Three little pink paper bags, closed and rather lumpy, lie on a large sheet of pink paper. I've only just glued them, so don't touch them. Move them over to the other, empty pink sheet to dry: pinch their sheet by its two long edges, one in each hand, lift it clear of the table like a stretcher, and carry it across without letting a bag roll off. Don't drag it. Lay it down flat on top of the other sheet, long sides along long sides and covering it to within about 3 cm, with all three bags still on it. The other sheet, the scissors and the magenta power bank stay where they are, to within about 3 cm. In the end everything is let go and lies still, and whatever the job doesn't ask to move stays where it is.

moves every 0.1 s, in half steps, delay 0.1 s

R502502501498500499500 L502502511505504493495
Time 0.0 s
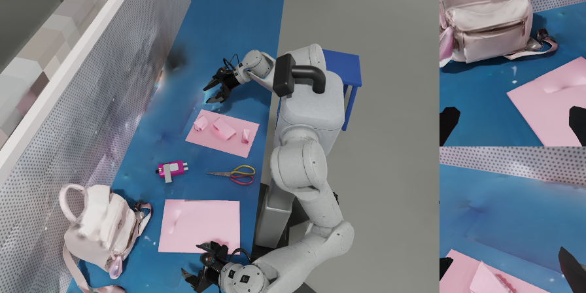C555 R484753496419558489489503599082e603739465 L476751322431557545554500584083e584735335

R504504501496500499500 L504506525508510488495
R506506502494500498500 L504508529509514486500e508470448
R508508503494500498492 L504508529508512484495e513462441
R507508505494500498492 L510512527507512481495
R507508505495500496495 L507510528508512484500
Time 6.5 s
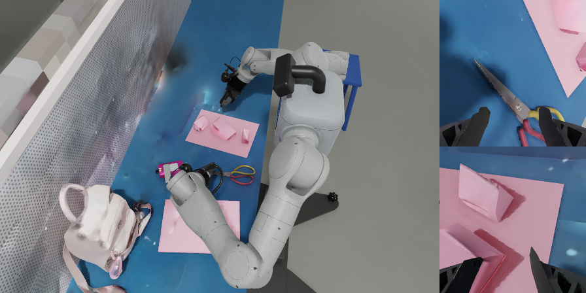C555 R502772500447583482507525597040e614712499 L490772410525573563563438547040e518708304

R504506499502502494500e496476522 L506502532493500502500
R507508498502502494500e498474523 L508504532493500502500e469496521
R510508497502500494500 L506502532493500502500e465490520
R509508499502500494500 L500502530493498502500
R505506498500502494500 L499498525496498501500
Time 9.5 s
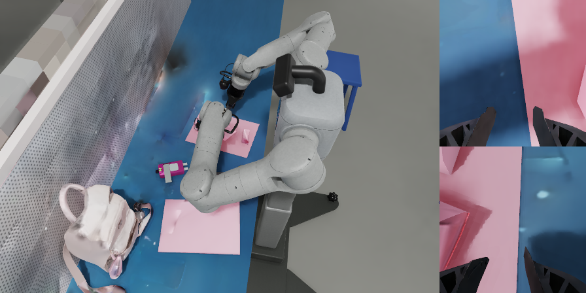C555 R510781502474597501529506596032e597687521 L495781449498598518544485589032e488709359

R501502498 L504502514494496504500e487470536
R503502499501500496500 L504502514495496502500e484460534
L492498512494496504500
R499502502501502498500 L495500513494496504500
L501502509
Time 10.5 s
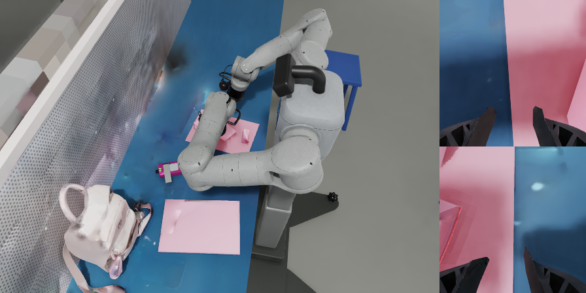C555 R511782502478597504531503595032e594686523 L495782454493599509537494593032e485700372

R502502501e485492505 L503502510495498502500e496472528
R502502501503500497500 L495498509497498503500
R504504501 L497500508497496503500
R502502501501502496500 L499500508497496503500
R506504500 L503500510497496501500e502482524
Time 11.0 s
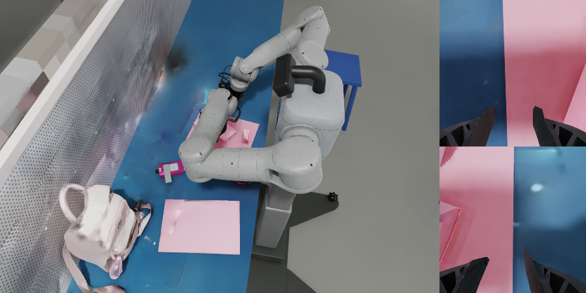C555 R511782502479598506532501595032e591684524 L495783456491599505534498594032e485697378

R504502501 L502502505e500482517
R504502501 L495498502
R504502501
R504502501
hold
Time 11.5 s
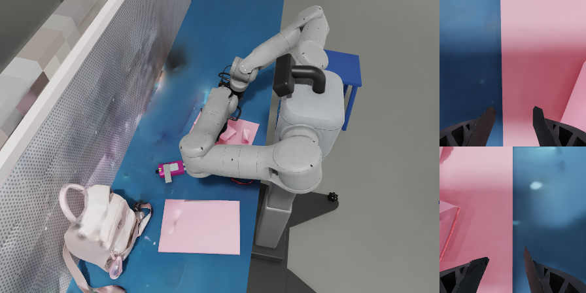C555 R511782502480598506532501595032e591684524 L496783456490599504533499595032e486695380

hold
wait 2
R500504500 L500504500
R501506498 L500506500
R501508498 L501508498
R498508499 L501508498
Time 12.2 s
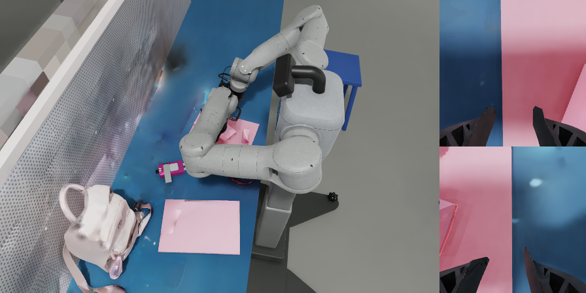C555 R511783502481598506533501594032e590683525 L495783457490599504532499595032e486695380

R498508499 L501510498
R498508499 L501510498
R500508500 L501510498
R500506500 L501508498e501496504
R501506498 L503508499e500494506
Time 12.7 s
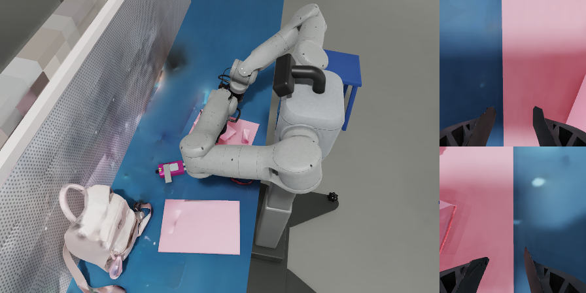C555 R511785502481598506533501594032e588682525 L495785456490599504532499595032e486695380

R498506499 L498504499
R500506500 L498504499
R500506500 L499506497
R499508497 L501508498
R499508497 L501508498
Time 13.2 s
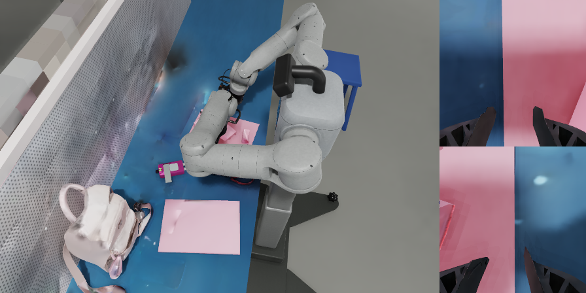C555 R511786502481598506533501594032e586682526 L495787456490599504532499595032e486695381

R501508498 L501510498
R500508500 L501510498
R498506499 L501508498
R498506499 L501508498
R499508497501500498500 L501508498
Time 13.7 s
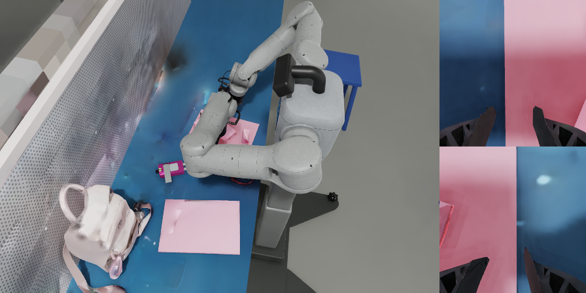C555 R511788501481598506533500594032e583681526 L495788456490599504532499595032e486695381

R501506498 L503508497
R500506500 L503508499
R500508500 L503510499
R501508498 L503510499
R503508499 L503510499
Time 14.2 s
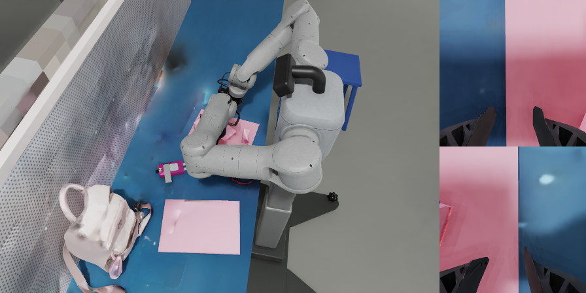C555 R511790501481598507533500594032e579679527 L495790456490599504532499595032e486696381

R500508500 L503508499
R500508500 L503508499
R500508500 L503510499
R501508498 L503510499
R500506500 L503510499
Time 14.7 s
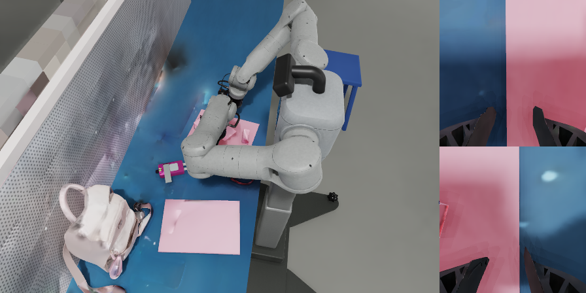C555 R511792501481598507533500594032e577678527 L495792455490599504532499595032e487697381

R501508498 L503510499
R500508500e480488502 L503510499
R502508501 L504510499
R497504503 L504508499
R496504501 L504508499
